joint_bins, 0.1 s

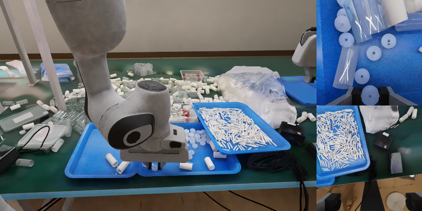R joints 1 -38 0 -159 0 120 46, 324 -391 302, -3 0 -100, 0 -100 0, 78. L joints -66 22 7 -151 -11 174 -6, 236 59 30, 4 -1 -100, 4 -100 1, 20. Camera -168 14 498, 85 7 -52, 8 -100 0

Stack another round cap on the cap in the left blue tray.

128 128 128 128 128 128 128 255 131 124 131 125 128 127 134 58
